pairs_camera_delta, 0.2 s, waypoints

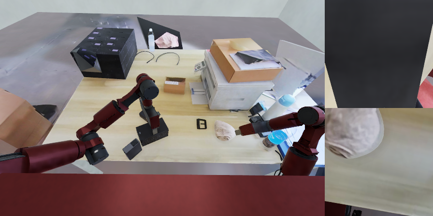R 423 117 663, -5 32 94, 99 -13 10, 92. L -59 97 727, 6 72 69, 41 61 -67, 92. Base. Head 0 51. Camera 731, 0 -63 -78

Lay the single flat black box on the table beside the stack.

R: position x=+0 y=+0 z=+0 rotation rx=-0.1 ry=+0.0 rz=+0.0 grip=-1 | L: position x=+2 y=+8 z=+2 rotation rx=+0.3 ry=+0.0 rz=+0.2 grip=+1
